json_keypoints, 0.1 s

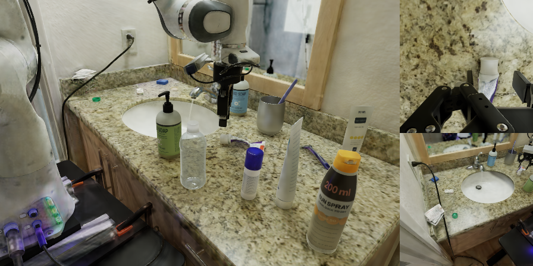R 476 -144 81, -1 0 -100, 86 50 -1, 53. Camera -100 -578 400, 66 60 -45, 68 -73 1
{"arm": {"points": [477.3, -144.2, 200.8, 444.4, -162.2, 81.1, 507.4, -125.6, 80.5]}}

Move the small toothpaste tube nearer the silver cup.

{"arm": {"points": [483.2, -147.1, 157.5, 452.4, -166.4, 37.5, 513.5, -127.5, 37.5]}}
